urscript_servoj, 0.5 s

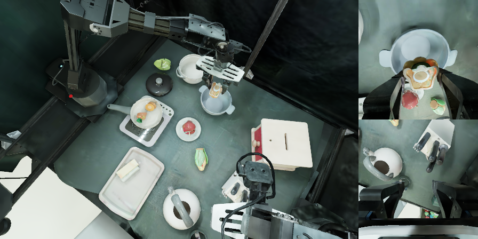R joints 17 -10 13 0 86 83, -93 -177 226, 1 -1 -100, 42 -91 1, 47. L joints 33 25 -9 -5 66 -57, 247 45 112, 0 -16 -99, 1 -99 16, 41. Camera -115 -31 730, 29 19 -94, 55 -83 0
servoj([0.2902, -0.1750, 0.2321, -0.0055, 1.5052, 1.4445]) # right
rq_move(65) # right
servoj([0.5794, 0.4293, -0.1526, -0.0807, 1.1550, -1.0008]) # left
rq_move(91) # left

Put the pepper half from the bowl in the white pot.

rq_move(69) # right
servoj([0.7742, 0.3473, -0.0797, -0.0019, 1.2775, -0.3915]) # left
rq_move(255) # left
